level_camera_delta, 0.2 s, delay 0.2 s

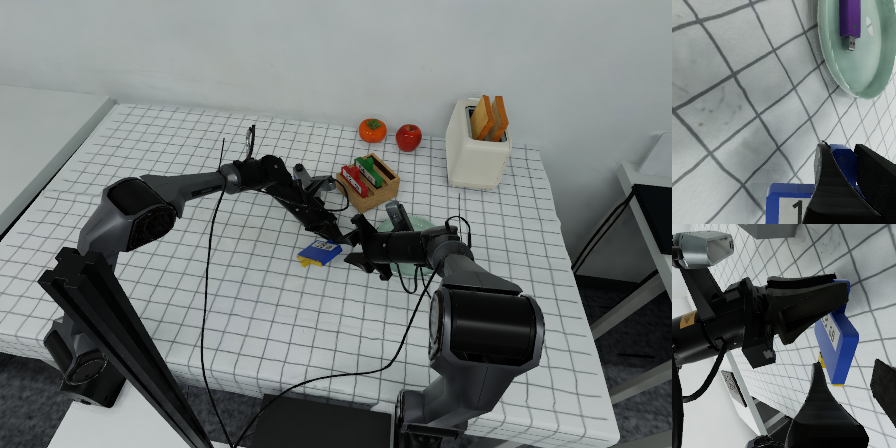R 26 643 447, -69 61 40, 44 78 -44, 37. L 1 700 520, 63 75 -19, 56 -61 -57, 20. Camera 766, 0 78 62, 100 -1 0

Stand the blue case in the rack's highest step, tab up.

R499508498498500500501 L500500498499501500480
